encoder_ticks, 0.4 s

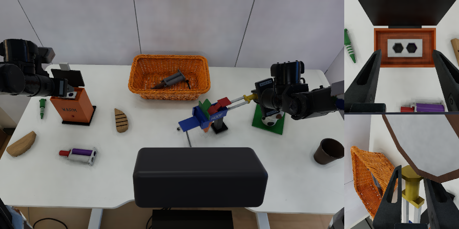R joints 10 120 -60 -15 2 79, 468 -245 115, 70 16 -70, -63 -31 -71, 26. L joints 7 112 -71 11 -8 9, 444 366 166, 63 -5 -77, -8 -100 -1, 64. Camera -39 20 694, 59 1 -80, 1 -100 0
2165,3410,1366,1879,2076,2950,26,2129,3324,1237,2168,1961,2150,64

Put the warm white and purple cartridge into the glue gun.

2165,3410,1366,1879,2076,2950,15,2124,3432,1100,2306,1974,2157,62
